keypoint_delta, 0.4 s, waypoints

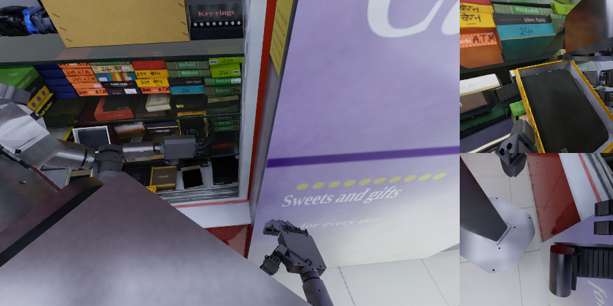R 127 712 201, -50 86 -12, -46 -38 -80, 122, tips -60 -29 152, -101 -168 146, -76 -187 143, -6 -90 63. L -153 576 622, -18 9 98, 95 -24 19, 92, tips -58 65 140, -88 181 129, -54 185 130, -11 105 33. Base. Head 34 49. Camera 879, 0 75 66, 100 0 0

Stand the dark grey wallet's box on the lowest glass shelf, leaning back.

R499500501504501502499498495t500499500i501501500m501501500r500500501 L499503503494503498509498502t500499500i500500500m500500500r500500500 B500500499 E499500
